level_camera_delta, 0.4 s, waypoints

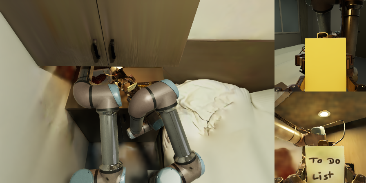R -23 892 646, -59 -24 78, 79 2 61, 79. L -30 923 653, 58 24 -78, -80 -1 -60, 79. Camera 1088, 1 82 57, 100 -2 0

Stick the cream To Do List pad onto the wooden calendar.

R500502500500500500459 L484495521500500500509
